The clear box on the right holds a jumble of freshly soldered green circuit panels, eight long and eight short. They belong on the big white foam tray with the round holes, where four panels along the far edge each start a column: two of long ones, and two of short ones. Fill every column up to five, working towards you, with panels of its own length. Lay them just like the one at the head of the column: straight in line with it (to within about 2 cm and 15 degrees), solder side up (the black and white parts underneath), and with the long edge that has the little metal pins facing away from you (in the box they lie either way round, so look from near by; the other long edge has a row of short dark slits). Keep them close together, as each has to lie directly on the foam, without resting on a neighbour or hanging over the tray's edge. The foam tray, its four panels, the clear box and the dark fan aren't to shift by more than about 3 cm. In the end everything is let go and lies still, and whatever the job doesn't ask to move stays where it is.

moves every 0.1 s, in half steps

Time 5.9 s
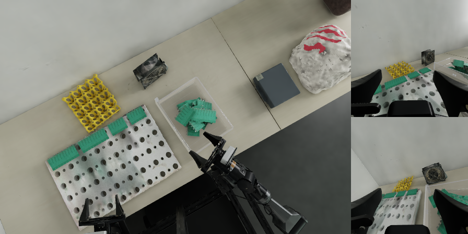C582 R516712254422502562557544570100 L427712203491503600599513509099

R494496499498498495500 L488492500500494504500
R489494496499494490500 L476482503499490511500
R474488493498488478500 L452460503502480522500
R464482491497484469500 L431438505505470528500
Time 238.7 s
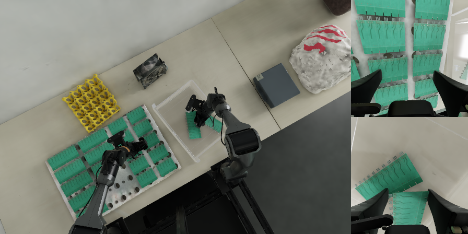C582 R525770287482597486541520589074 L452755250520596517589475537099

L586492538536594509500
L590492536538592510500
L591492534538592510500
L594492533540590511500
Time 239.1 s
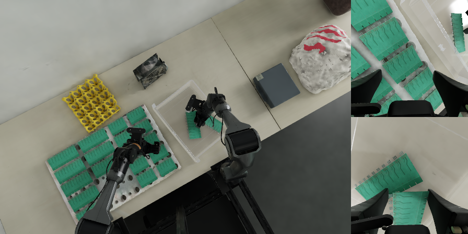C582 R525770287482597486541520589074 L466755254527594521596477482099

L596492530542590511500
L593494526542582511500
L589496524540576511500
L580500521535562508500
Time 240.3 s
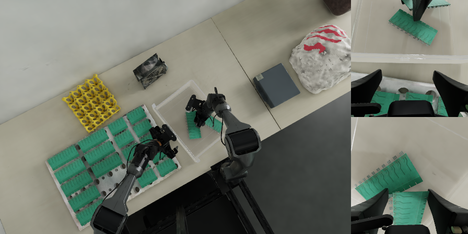C582 R525770287482597486541520589074 L489758259537589526561498421099

L508490507
L505494503
L504496502
L501496503
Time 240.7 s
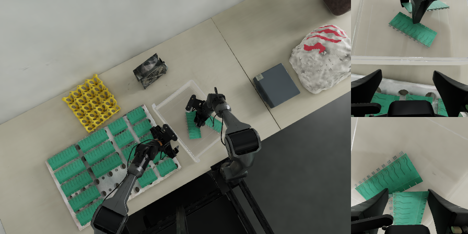C582 R525770287482597486541520589074 L490758260537589527561499421099

hold
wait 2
R502500501502508501496 L509506505502498501500
R503500504502516501500 L516514509503496499500
R503500504502514501493 L518526510
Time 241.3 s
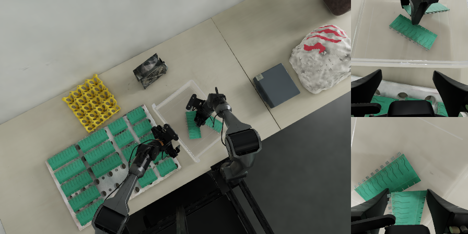C582 R526769288481598488545519587069 L492758261537588529562499422099

R503500499500508500494 L511536509
R504500497497504501493 L508534507
R503500495497502501495 L506524506
R503500495 L508514507
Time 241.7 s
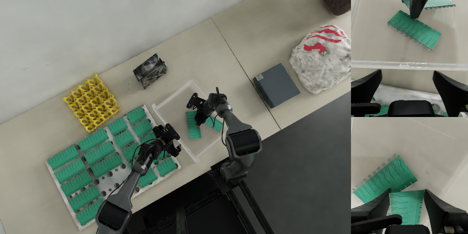C582 R526769289481598490547518586061 L493763262536588529563500422099

R501502494 L508508507
R501502494497500501490 L507506504
R501502494497500501490 L504506500
R501502494497500501492 L504504500
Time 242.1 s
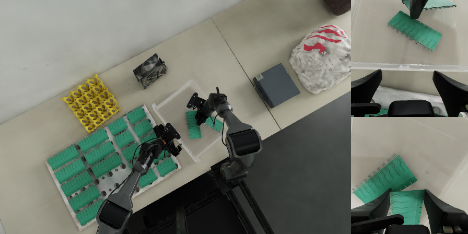C582 R526769289481598490548518586059 L493763262536588529563500422099

R501502494498500499492 L504504500
R501502494498498499492 L504504500
R499502493 L503504499
R499502493
R499500493
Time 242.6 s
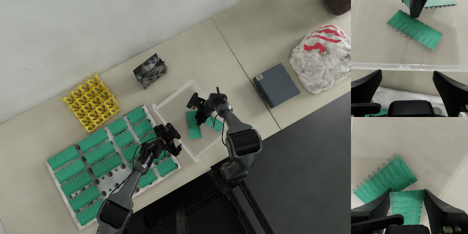C582 R526769289481598490547518586059 L493764262536588529563500422099

R501500494
R500502496
R500500496
R500500496
R500500496
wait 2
R498500499497502501460 L501500503
L500500504500502500500
R496498503 L500500509
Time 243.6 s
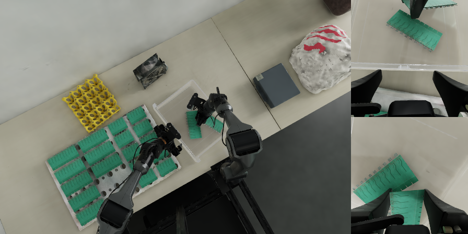C582 R526769288481598489547518586059 L494764262537589529562500422099

R494496503500504500490 L499500511500504500500
R492496507500506500490 L499498513
R489494508499508502490 L499498515500504500500
R487492511499508502490 L499498515
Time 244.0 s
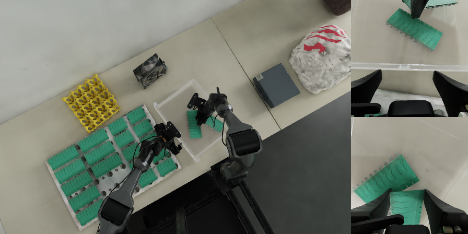C582 R527769289482598489548518586059 L494764264537589527560499420099

R484492512499510502490 L499498518500504500500
R483492511499510502490 L499496518
R481494510499510502490 L502496517501504498500
R479494509498510504490 L503496515
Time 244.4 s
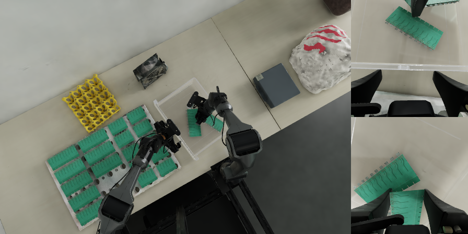C582 R527768290482598490549517585059 L493765266537589526558499419099

R479494509498510504490 L504496514503504499500
R480494507498510504490 L505496512
R478496506498510504490 L506496510
R479498505498510504490 L508494507
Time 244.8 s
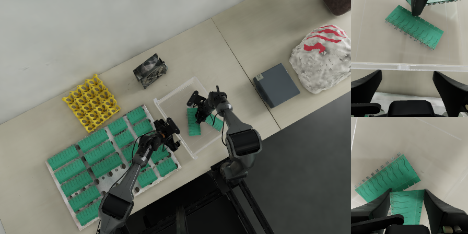C582 R527768291483598491550517585059 L493765267537589525557499418099

R479498505498508504490 L509494505
R479498505497508505490 L509494505
R479498505497508505490 L509494505
R481498501498508504490 L510494503
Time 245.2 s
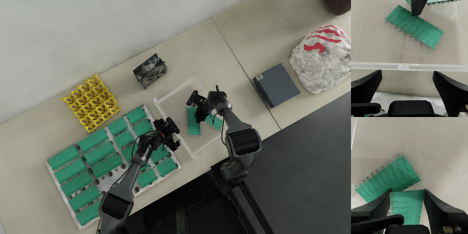C582 R526768291483598491550517585059 L492765268537589525557499418099

R484496500498508504490 L510494503
R485498499498508504490 L511494501
R487498499498508504490 L511494501
R487498499498506504490 L511494501
R488498498498506504490 L511494501
R488498498498506504490 L512494502
R488498498498506504490 L512494502
R488498498498506504490 L511494501
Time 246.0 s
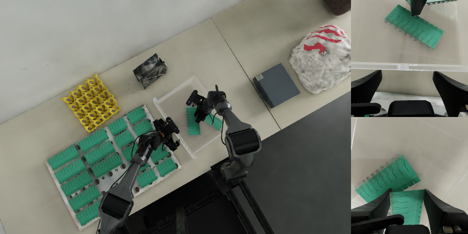C582 R526768292483598491551517585059 L492765268537589525557499418099

R488498498498506504490 L511494501
R488498498498506504490 L511494501
R507500508
R517502514506492497490 L485506499
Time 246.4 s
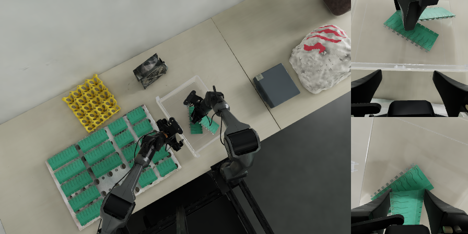C582 R521767289479597488555522580059 L496764268539588527557500418099

R517502514506492497490 L485506499
R516502513506494497490 L485506499
R510502510504496497490 L488506498
R505502507 L490506497
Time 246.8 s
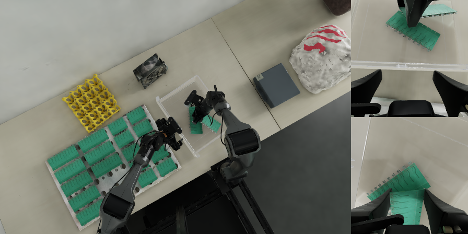C582 R523767290480597489553520582059 L495764269539588527558499418099

R503500504 L494504494
L497504494
L497504496
hold
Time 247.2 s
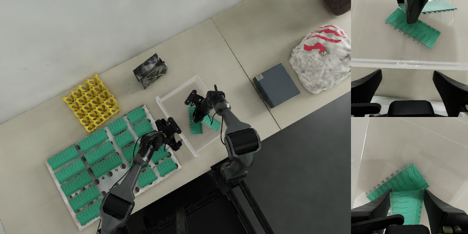C582 R523767291480597489553520582059 L495764268539588526558499418099

hold
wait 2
L496484498
L495468497
R498490499 L472444489
